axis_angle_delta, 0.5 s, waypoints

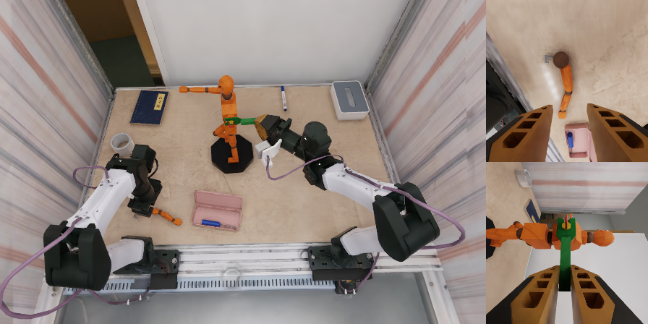R 336 -52 281, 61 79 0, -1 0 100, 14. L 169 297 82, 2 6 -100, 97 -25 0, 46. Camera -171 4 939, 50 -1 -87, -2 -100 0

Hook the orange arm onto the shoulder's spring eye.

right position: 0.1 -0.2 0.0; rotation: -0.02 0.18 -0.98 0.3; gripper: 0.0
left position: -0.1 0.7 -0.7; rotation: 0.01 -0.05 1.00 5.6; gripper: 4.6
